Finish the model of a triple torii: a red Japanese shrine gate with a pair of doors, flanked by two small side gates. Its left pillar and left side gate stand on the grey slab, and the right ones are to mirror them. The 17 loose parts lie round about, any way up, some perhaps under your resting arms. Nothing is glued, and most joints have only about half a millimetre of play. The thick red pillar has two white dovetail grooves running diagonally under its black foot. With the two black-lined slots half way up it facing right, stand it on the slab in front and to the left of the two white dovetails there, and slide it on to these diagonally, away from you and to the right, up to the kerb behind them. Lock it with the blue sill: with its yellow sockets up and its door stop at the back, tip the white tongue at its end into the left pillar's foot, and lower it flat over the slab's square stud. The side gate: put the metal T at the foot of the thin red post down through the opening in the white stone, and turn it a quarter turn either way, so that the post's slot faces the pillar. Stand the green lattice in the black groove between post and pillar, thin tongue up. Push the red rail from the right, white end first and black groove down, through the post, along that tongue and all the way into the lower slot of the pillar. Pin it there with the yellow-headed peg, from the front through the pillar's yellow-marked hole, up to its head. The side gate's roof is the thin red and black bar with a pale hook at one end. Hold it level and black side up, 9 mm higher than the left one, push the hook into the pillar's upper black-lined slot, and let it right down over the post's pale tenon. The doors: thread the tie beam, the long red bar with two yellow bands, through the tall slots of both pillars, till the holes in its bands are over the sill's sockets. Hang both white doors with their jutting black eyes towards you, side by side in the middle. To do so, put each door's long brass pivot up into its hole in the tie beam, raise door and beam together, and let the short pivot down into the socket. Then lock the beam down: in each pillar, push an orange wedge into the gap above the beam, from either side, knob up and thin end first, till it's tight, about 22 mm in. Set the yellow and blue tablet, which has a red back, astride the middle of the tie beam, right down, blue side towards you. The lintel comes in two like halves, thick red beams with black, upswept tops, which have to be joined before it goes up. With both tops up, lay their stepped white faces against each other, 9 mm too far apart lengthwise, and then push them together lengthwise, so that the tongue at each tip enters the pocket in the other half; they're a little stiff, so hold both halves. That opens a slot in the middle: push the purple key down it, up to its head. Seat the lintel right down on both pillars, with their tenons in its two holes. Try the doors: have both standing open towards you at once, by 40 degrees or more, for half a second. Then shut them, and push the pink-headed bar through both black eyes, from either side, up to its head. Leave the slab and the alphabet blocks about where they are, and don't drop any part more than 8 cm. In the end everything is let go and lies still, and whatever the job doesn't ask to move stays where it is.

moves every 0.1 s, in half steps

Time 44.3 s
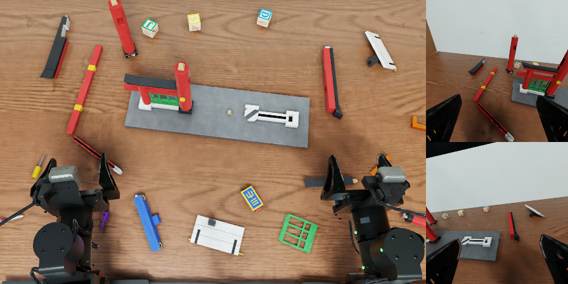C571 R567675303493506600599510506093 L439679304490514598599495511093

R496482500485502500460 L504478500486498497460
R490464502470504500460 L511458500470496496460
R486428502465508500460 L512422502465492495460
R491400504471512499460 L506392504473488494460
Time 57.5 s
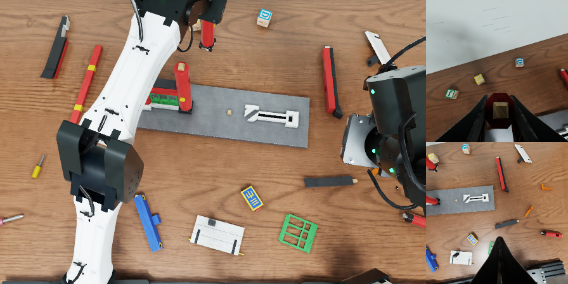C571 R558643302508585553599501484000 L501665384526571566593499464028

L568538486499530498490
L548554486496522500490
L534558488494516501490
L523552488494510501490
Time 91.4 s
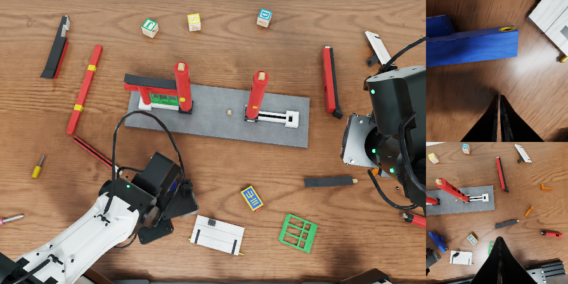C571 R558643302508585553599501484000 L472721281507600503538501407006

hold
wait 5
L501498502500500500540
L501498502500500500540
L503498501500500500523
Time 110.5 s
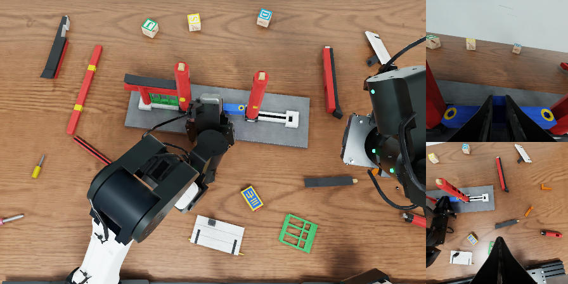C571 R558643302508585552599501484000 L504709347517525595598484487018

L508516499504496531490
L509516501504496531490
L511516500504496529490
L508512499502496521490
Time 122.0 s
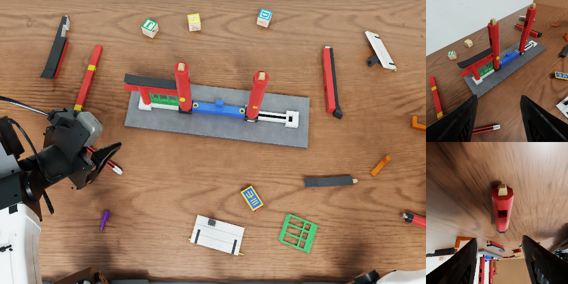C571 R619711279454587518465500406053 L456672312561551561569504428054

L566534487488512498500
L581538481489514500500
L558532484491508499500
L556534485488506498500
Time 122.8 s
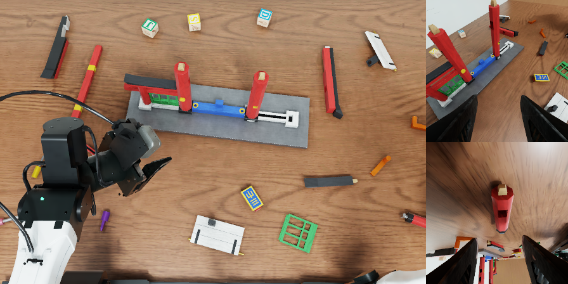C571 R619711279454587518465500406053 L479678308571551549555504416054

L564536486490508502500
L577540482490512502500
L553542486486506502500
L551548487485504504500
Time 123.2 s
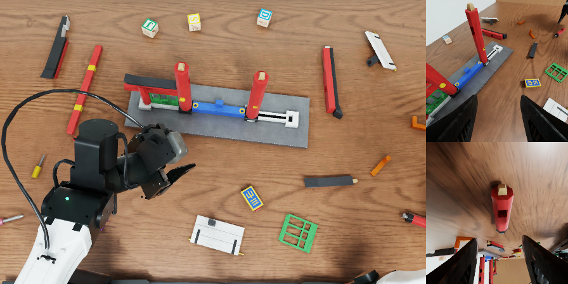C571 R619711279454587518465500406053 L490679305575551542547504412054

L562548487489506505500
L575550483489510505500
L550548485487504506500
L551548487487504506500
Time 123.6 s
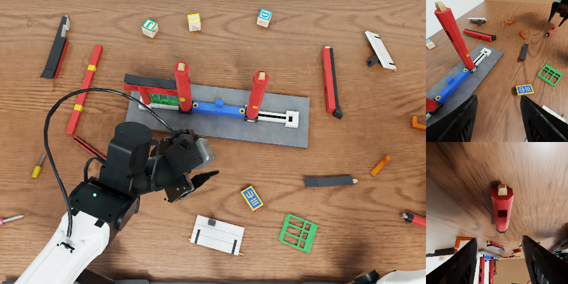C571 R619711279454587518465500406053 L502683303578552536540504408054

L562544487491508504500
L575550481490512507500
L551542487492506506500
L555532492493506505500
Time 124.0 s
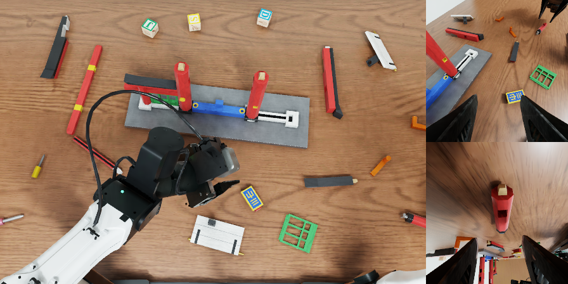C571 R619711279454587518465500406053 L512688300580553528532501405054

L567526493497508503500
L583530491497512503500
L562518497499508503500
L563516499500508500500
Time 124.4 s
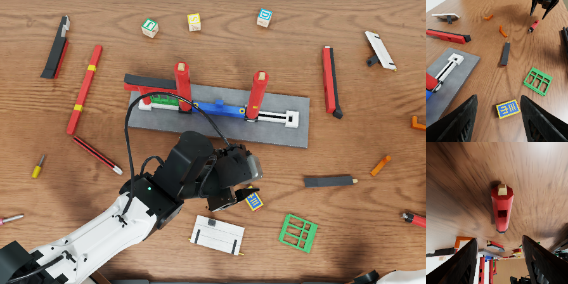C571 R619711279454587518465500406053 L522692297581555521524500403054

L574514499502510499500
L588522493500514500500
L565520494499508503500
L565518494499508503500
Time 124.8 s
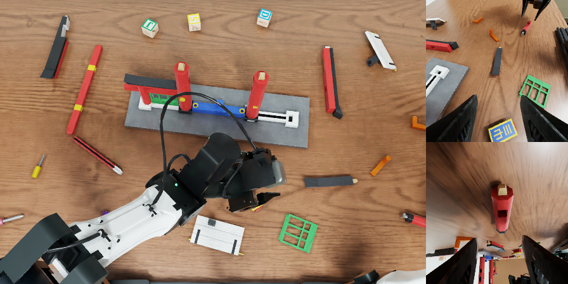C571 R619711279454587518465500406053 L533695295583555514516500401054

L576518494500510500500
L590522492502514499500
L567522493500510500500
L566522491500510500500
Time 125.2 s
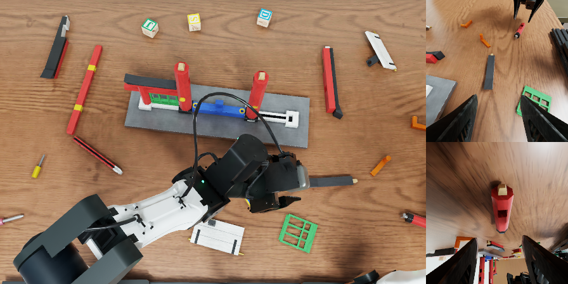C571 R619711279454587518465500406053 L545697294584554508509501400054

L577522491500512500500
L591526485500516500500
L568524486500512500500
L568524486500514500500
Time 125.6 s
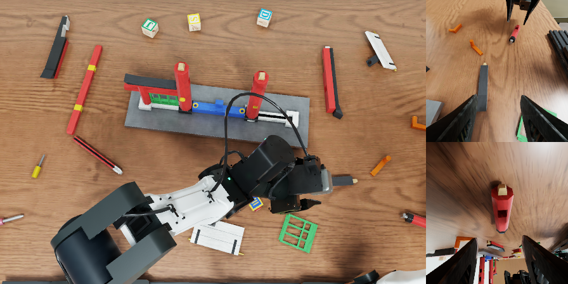C571 R619711279454587518465500406053 L556700293584554502502501400054

L576524485502516499500
L591528479499520498500
L568528475500516500500
L566530476500518500500
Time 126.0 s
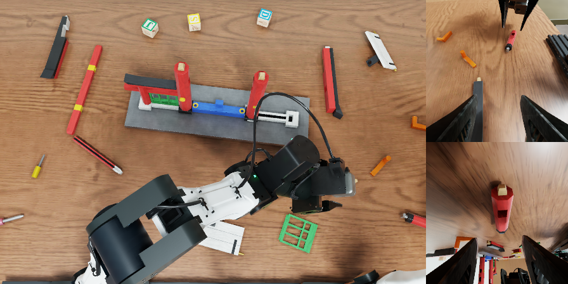C571 R619711279454587517465500406053 L567702291585553496495501400054

L575530477500520500500
L589534473500522500500
L566534472500518500500
L566534472500520500500
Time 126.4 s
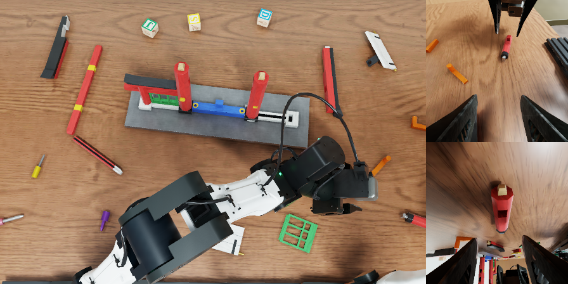C571 R619711279454587517465500406053 L579705289584553490487501401054

L573534473500520500500
L581536472499522498500
L579540466499522498500
L573540467499522498500
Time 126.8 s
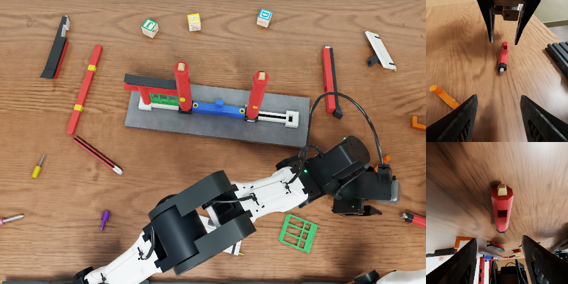C571 R619711279454587517465500406053 L591707288584552482479500402054

L560536472500518500500
L550532474500516500500
L544530475500514500500
L539530475499514498500
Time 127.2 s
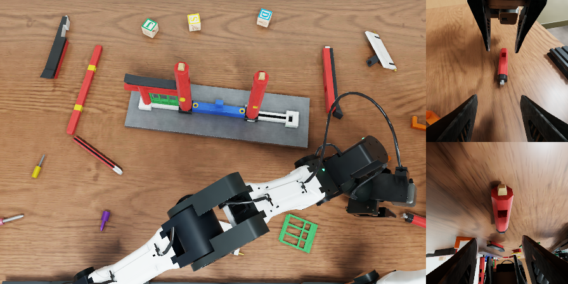C571 R619711279454587517465500406053 L598709287583551478474500403054

L535532474500514500500
L528536475498512501500
L525534476500510500500
L523534477498510501500
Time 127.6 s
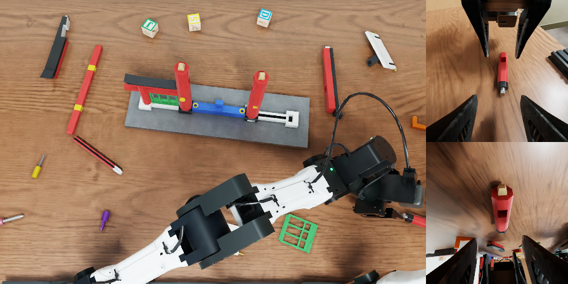C571 R619711279454587517465500406053 L602710286583550475471500404054

L523534477499510503500
L525534476499510503500
L518532477501510502500
L512530477500508500500
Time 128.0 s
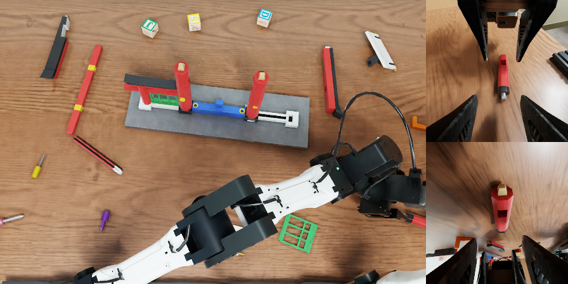C571 R619711279454587517465500406053 L604710285582550473469500405054

L508530479500506500500
L507530480501506502500
L507532480499506503500
L507532480499506503500
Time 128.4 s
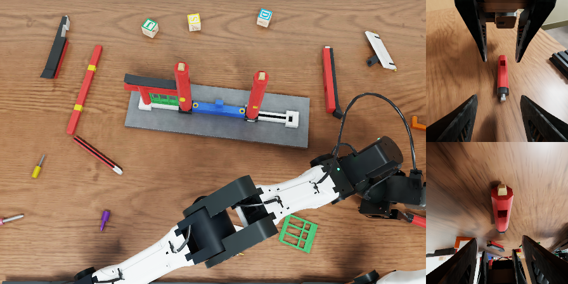C571 R619711279454587517465500406053 L605711285582550473468500405054

L506528482
L502518488
L503502497
L503494501
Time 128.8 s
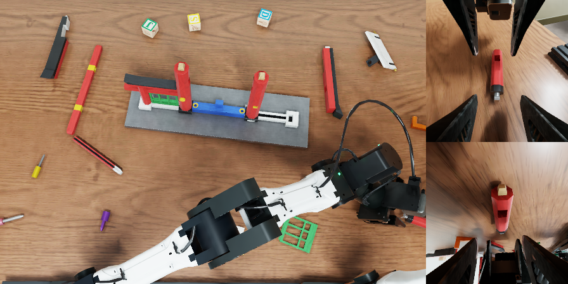C571 R619711279454587517465500406053 L605714282581551471466499406054

L502494504
hold
hold
L513506499
L524516494
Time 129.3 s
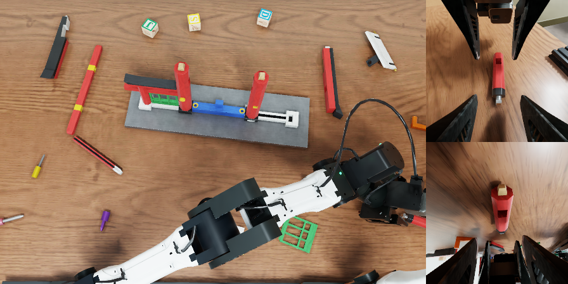C571 R619711279454587517465500406053 L607713283582550471466501406054

L528526488
L523536483
L518534486498498505500
L513524494497496503500
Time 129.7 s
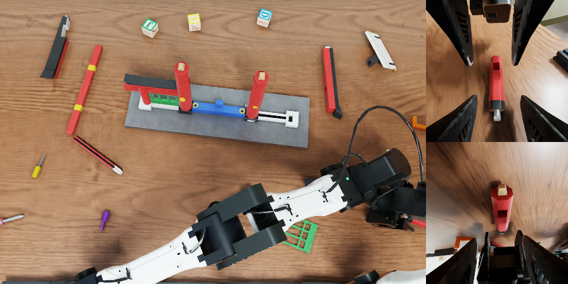C571 R619711279454587517465500406053 L611717280581549469464501407054

L512518502497494503500
L512516502497494503500
L513518499498494505500
L508520499498494505500
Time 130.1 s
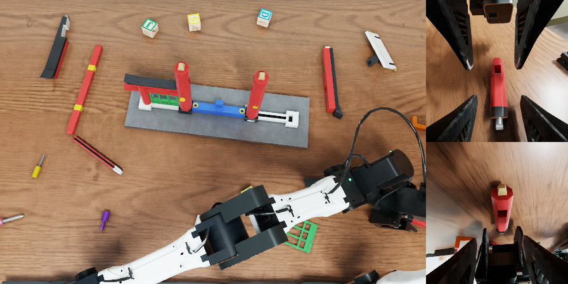C571 R619711279454587517465500406053 L613718280582549469463502407054

L508520499498494505500
L508520499498494505500
L507516501498492505500
L503514501498492505500
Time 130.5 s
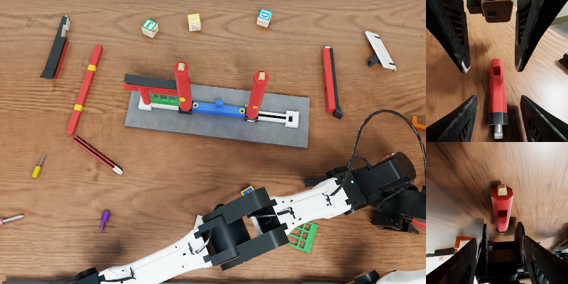C571 R619711279454587517465500406053 L614719279582549469463502407054

L502514504498492505500
L500512504498494505500
L500512504498494505500
L500512504498494505500
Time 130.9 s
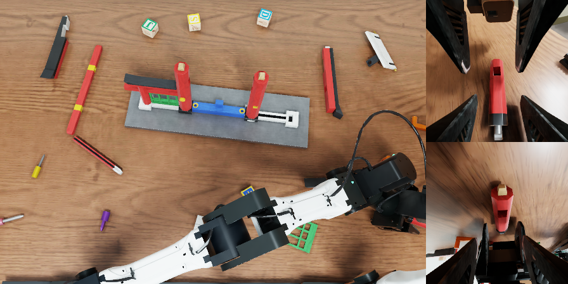C571 R619711279454587517465500406053 L614719279582549469464501407054

L499512503498494505500
L499510503
L500504500
hold
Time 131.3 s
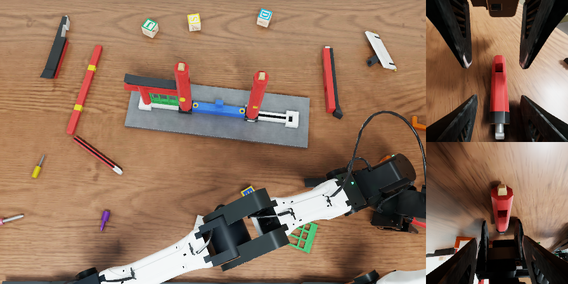C571 R619711279454587517465500406053 L614720280581550471466500406054

hold
hold
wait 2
L500500500500500500460
L500500500500500500460
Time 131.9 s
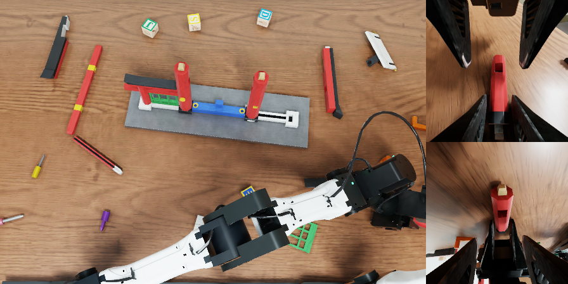C571 R619711279454587517465500406053 L614721280581551471467500406026

L500500500500500500477
L500500500500500500490
L500500500500500500490
L500500500500500500490
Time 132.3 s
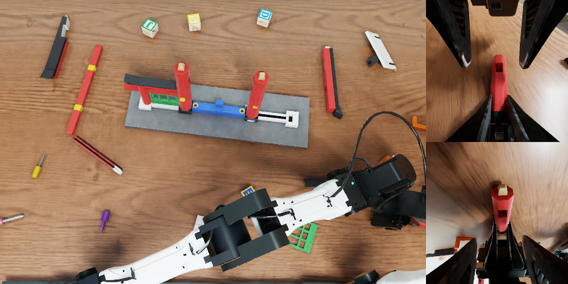C571 R619711279454587517465500406053 L614721280581551471467499406019

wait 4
L499480503
L498460505
L492460532498492501490
L485460556496484500490
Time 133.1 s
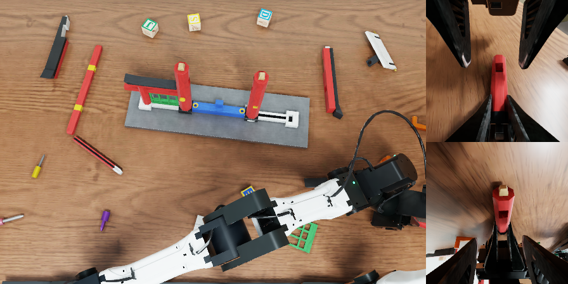C571 R619711279454587517465500406053 L614720280580552471467498406020

L479456579496476500490
L471452604496468502490
L468450607498468501490
L456434595494470501490
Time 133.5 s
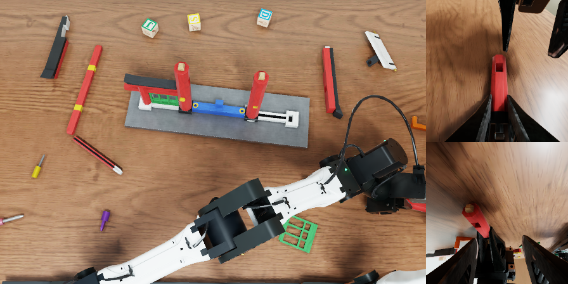C571 R619711279454587517465500406053 L610720291582553478478493403020

L446418577490472498490
L448410561489476496490
L446398556488478492490
L441392551485478491490
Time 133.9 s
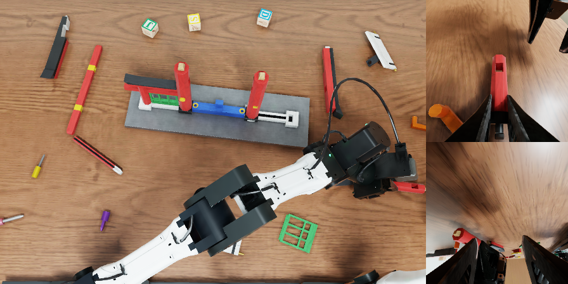C571 R619711279454587517465500406053 L602716299583554484491486401020

L432390551483478490490
L451404538489484489490
L445410530487486490490
L435414521485486491490
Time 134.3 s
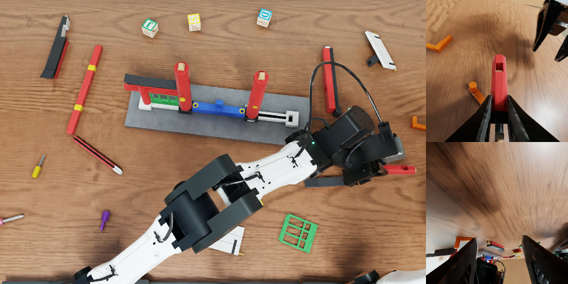C571 R619711279454587517465500406053 L594709306585552489501479402020

L423412522481484491490
L442414523488486488490
L439412520488486488490
L429420511485486489490
